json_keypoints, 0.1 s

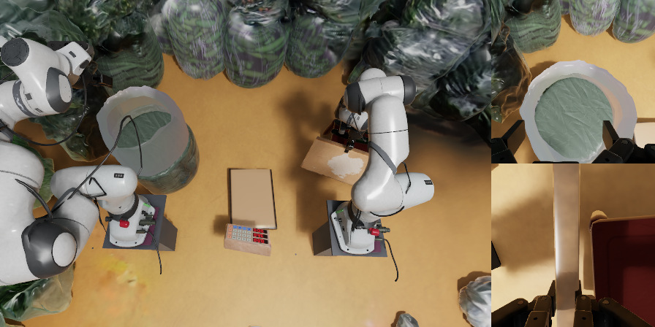R 450 -584 321, -26 7 -96, 90 -34 -26, 22. L 354 532 907, 50 -1 -87, 1 -100 2, 88. Camera -299 -1 1665, 43 0 -90, 3 -100 2
{"right": {"points": [480.6, -592.4, 436.9, 430.8, -577.3, 326.8, 468.7, -591.4, 315.7]}, "left": {"points": [294.8, 533.7, 1011.6, 354.8, 477.8, 908.6, 353.9, 586.2, 906.3]}}

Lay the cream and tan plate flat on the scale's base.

{"right": {"points": [466.5, -555.2, 469.6, 422.9, -534.2, 359.4, 439.9, -542.4, 352.9]}}
